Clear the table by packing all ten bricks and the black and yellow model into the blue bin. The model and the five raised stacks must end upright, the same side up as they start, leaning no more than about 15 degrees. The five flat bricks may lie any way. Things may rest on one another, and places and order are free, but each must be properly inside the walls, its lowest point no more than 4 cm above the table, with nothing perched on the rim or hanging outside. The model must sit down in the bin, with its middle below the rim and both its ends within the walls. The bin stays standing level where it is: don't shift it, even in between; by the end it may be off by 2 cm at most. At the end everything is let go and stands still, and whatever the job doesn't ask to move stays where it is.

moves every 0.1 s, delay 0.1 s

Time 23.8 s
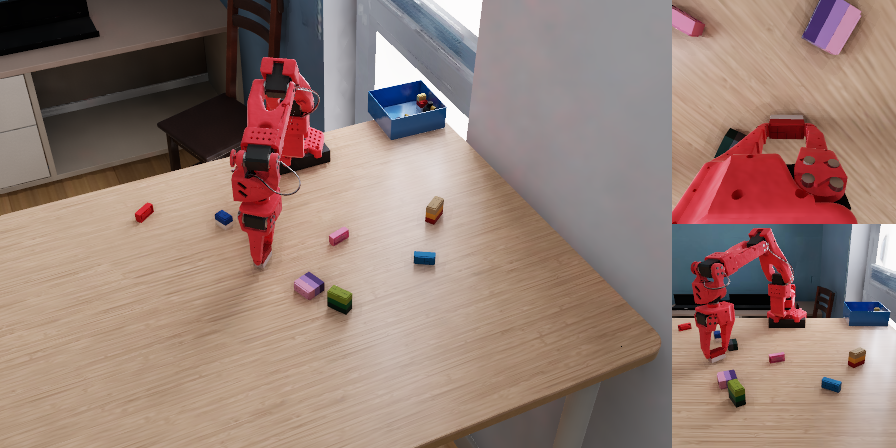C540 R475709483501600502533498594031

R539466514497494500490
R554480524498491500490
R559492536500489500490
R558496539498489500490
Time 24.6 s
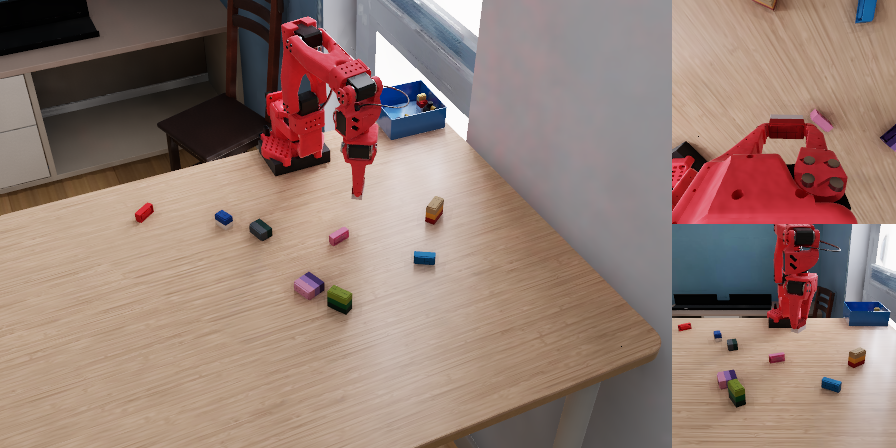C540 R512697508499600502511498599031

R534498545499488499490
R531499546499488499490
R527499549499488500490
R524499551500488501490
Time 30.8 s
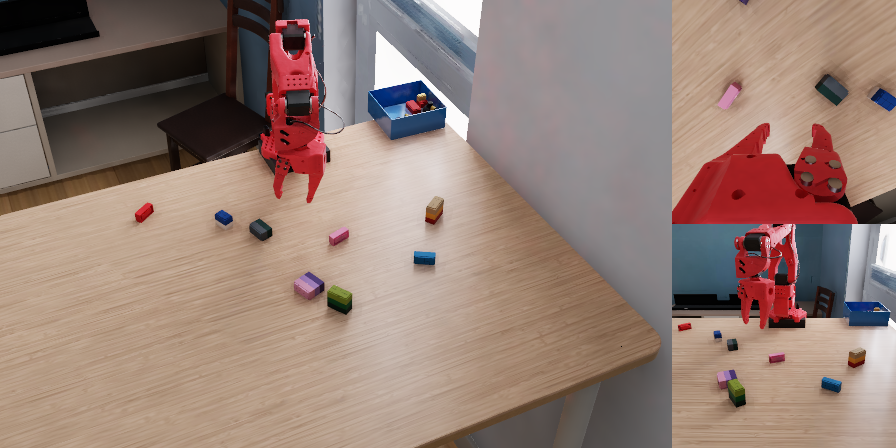C540 R484700501500600500597500474038

R445508503499533500500
R451508507499528500500
R466507506500519500500
R477505505500513500500
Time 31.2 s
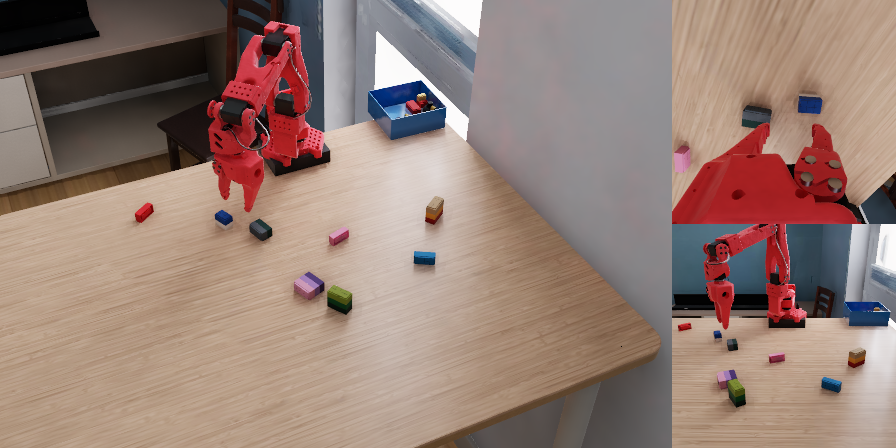C540 R464704502500600500577500436038

R489503503500506500500
R496502502
hold
hold
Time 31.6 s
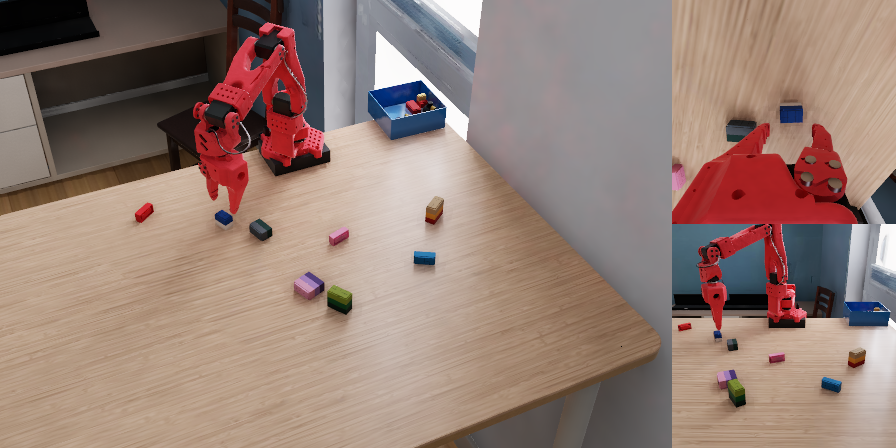C540 R460705503500600500572500430038

hold
hold
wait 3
R499506501
R498511502
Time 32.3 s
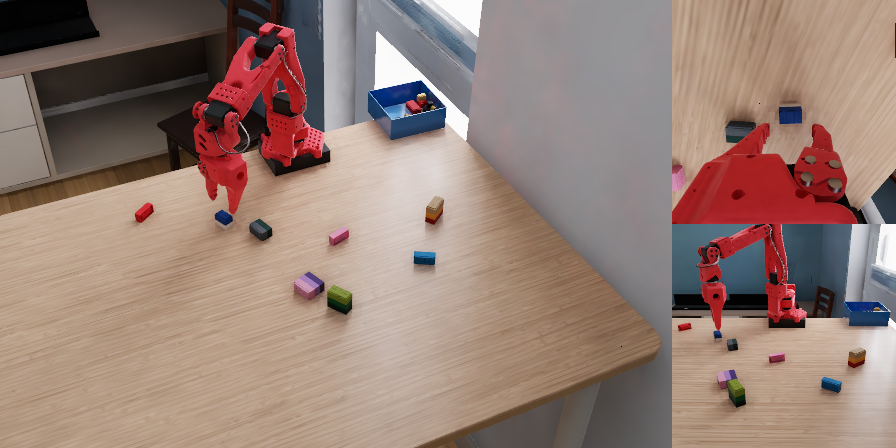C540 R459705502500600499572500430038

R500514504
R501515503
R501512502
R501508502
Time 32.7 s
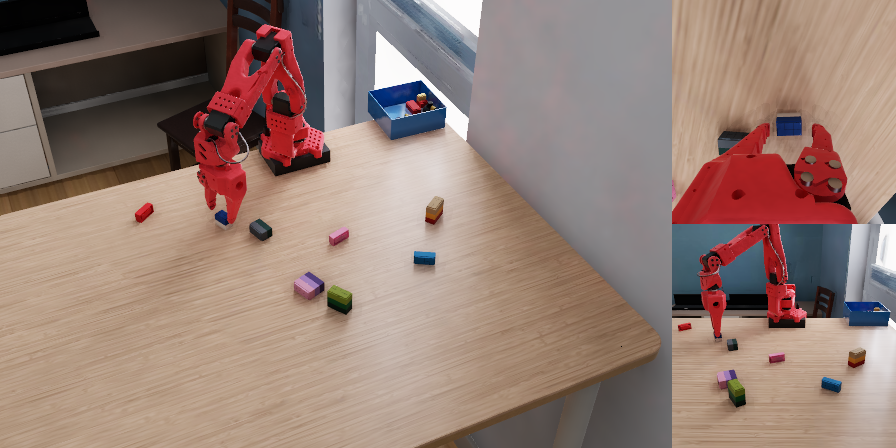C540 R459710502499600498571499430038

R501504502502500499463
R501502501501500499463
R501501501501500499475
R501501501501500499478
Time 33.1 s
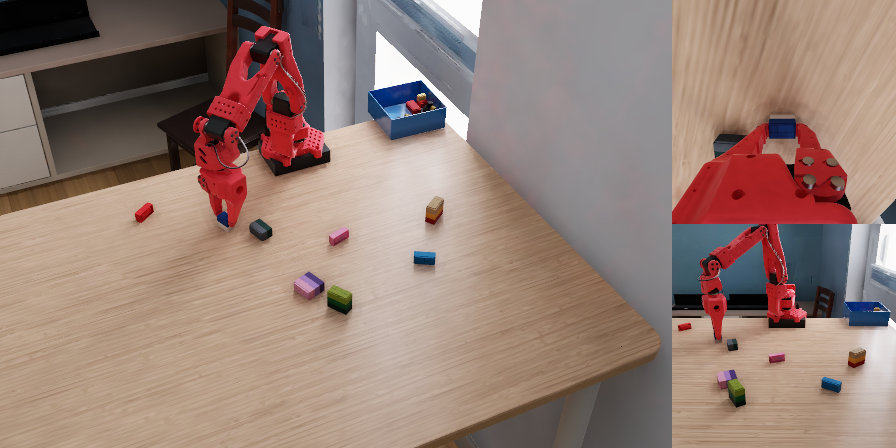C540 R459712503500600499571500430023

R501501501501500499478
R501501501501500499478
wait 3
R500493499499500500490
R500485498499499501490
R506470495498494501490
R512458493497489502490
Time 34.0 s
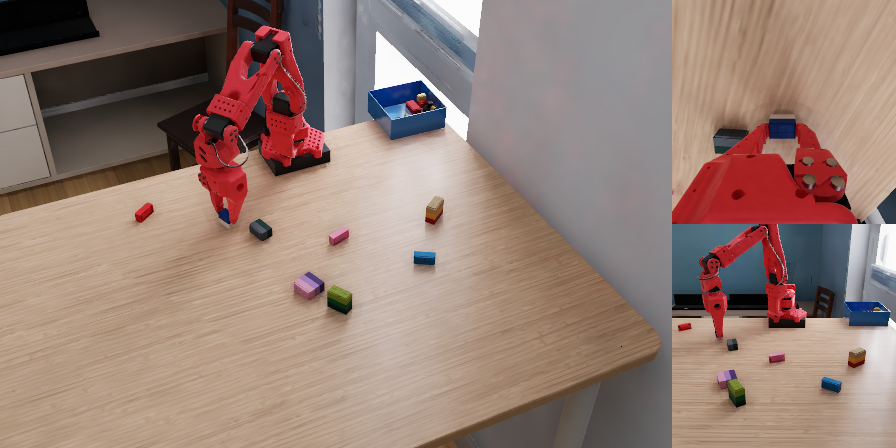C540 R459709504501600502572500430023

R527466492498475501490
R540478492499463500490
R551488494498453500490
R556494495496448500490
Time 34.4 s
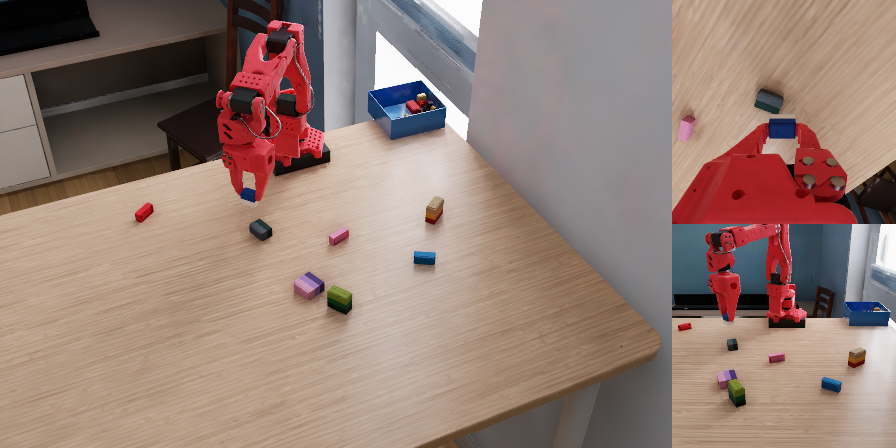C540 R471698500501600501593500464023

R557498503497446500490
R555498508498446500490
R553497514498446499490
R552498518498446499490
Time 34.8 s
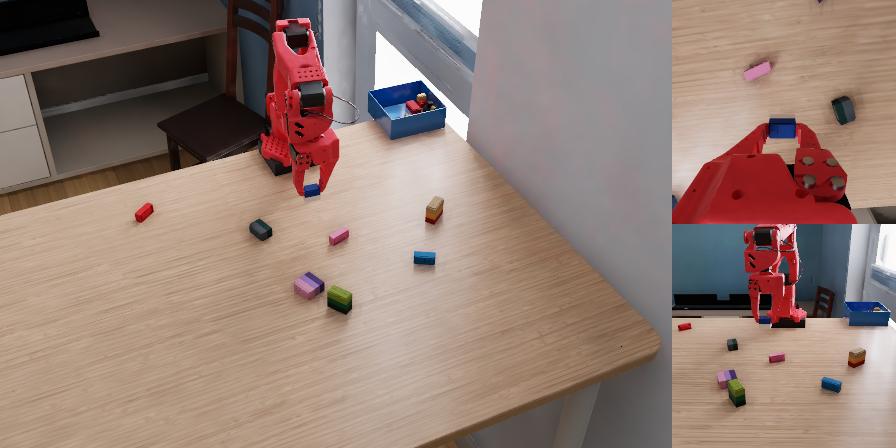C540 R494697503500600501592499540023

R550498523498446499490
R548498527499446499490
R544498533499446499490
R541498538500446500490
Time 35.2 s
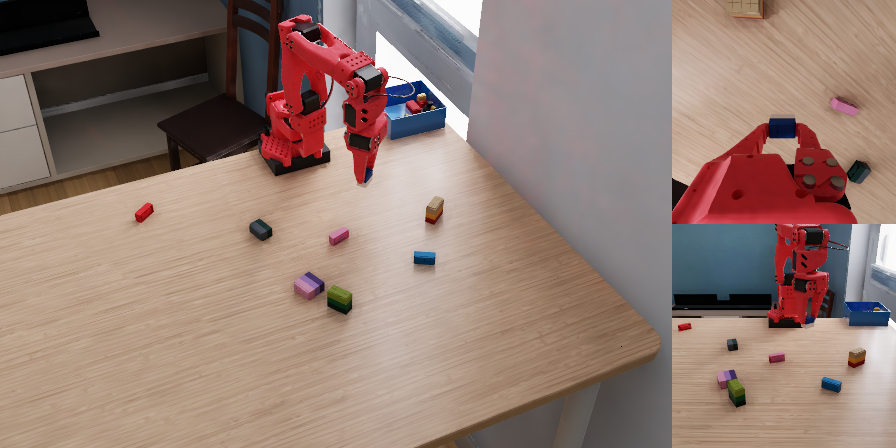C540 R514697513499600501537499593023

R539498543500446499490
R536498546500446499490
R530498552500446499490
R526498556500447499490
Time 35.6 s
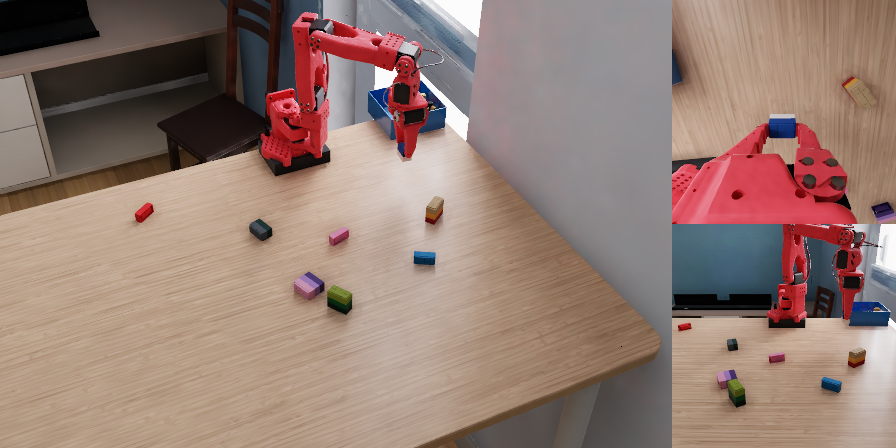C540 R530697530500600500460499592023

R519499562500446500490
R514499565500446500490
R505500570500446500490
R499500572500447499490
